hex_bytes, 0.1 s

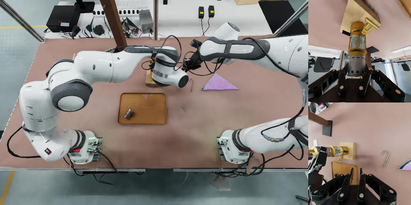R 204 710 505, -40 92 -1, 92 40 1, 23. L -4 703 574, -42 49 76, -87 1 -49, 59. Camera 935, -1 94 35, 100 1 0

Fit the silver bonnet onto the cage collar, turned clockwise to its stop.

800800800800800800BE18187FA80C800800800C9B
